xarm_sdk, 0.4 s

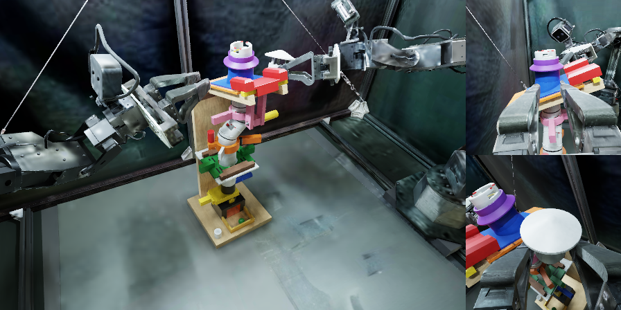R 238 -122 346, 57 80 -18, 70 -59 -40, 36. L 216 41 373, 17 -94 29, -98 -18 1, 22. Camera -225 189 633, 67 -32 -67, -42 -91 1
right.set_servo_cartesian([238.4, -122.5, 345.9, -114.2, -64.1, -13.6])
right.set_gripper_position(438)
left.set_servo_cartesian([216.0, 41.3, 373.2, 1.1, -73.1, 99.4])
left.set_gripper_position(276)

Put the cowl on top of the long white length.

right.set_servo_cartesian([240.1, -110.2, 383.0, -116.7, -67.8, -7.8])
right.set_gripper_position(0)
left.set_servo_cartesian([215.0, 34.4, 377.6, 0.4, -71.6, 99.7])
left.set_gripper_position(282)
